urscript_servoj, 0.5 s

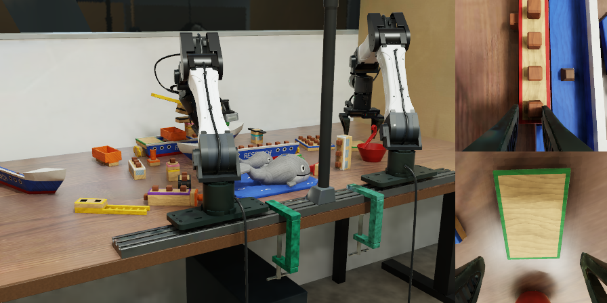R joints -31 126 96 -61 0 -4, 361 -460 50, 0 0 -100, -44 -90 0, 87. L joints -19 143 120 -60 30 75, 455 16 46, -6 -50 -86, -100 10 1, 22. Camera -784 651 379, 86 -46 -24, -47 -88 0
servoj([-0.5371, 2.2000, 1.6837, -1.0590, -0.0047, -0.0712]) # right
rq_move(23) # right
servoj([-0.3329, 2.4902, 2.0928, -1.0531, 0.5209, 1.3141]) # left
rq_move(196) # left

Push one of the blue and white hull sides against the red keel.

rq_move(24) # right
servoj([-0.3381, 2.4540, 2.0280, -1.0213, 0.5104, 1.2887]) # left
rq_move(252) # left
